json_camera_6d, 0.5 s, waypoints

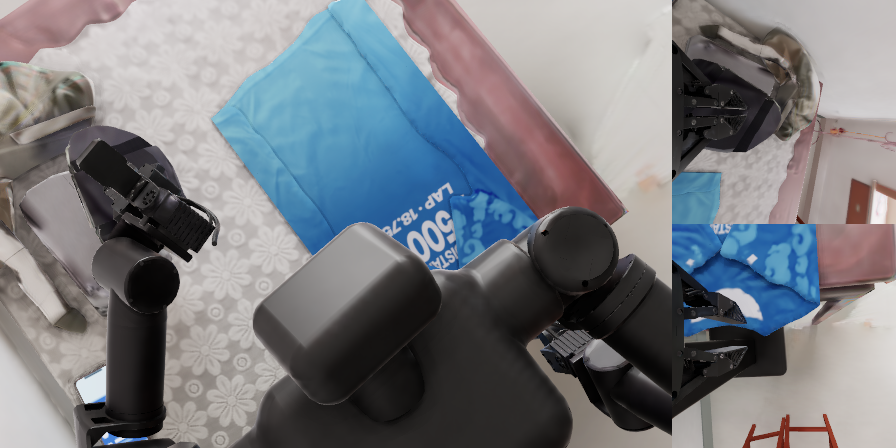R 361 207 1436, 0 16 99, 55 82 -14, 36. L -340 -71 1298, -52 -26 81, 60 -79 14, 9. Camera 1505, 0 -16 -99
{"right": {"position": [0.361, 0.207, 1.436], "rotation": [0.832, -0.547, 0.086, 0.554, 0.821, -0.135], "gripper": 0.036}, "left": {"position": [-0.340, -0.071, 1.298], "rotation": [-0.605, -0.561, -0.565, 0.601, -0.787, 0.138], "gripper": 0.009}}

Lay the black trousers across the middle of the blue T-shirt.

{"right": {"position": [0.361, 0.207, 1.436], "rotation": [0.832, -0.548, 0.087, 0.555, 0.821, -0.135], "gripper": 0.036}, "left": {"position": [-0.140, -0.094, 1.314], "rotation": [-0.258, -0.805, -0.535, 0.942, -0.332, 0.046], "gripper": 0.000}}
